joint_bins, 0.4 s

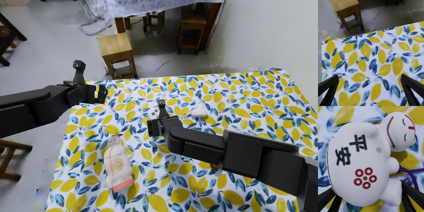R joints -27 12 79 -87 -51 -57 41, 466 18 20, 41 18 -89, 23 -97 -9, 87. L joints 43 -58 -80 108 76 42 -20, 552 287 165, 66 -10 -74, -14 -99 0, 99. Torso joints 29. Base. Camera 217 26 622, 50 0 -86, 1 -100 0

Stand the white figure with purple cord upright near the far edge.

125 128 131 120 128 118 142 116 128 128 128 128 128 128 128 252 128 128 128 128
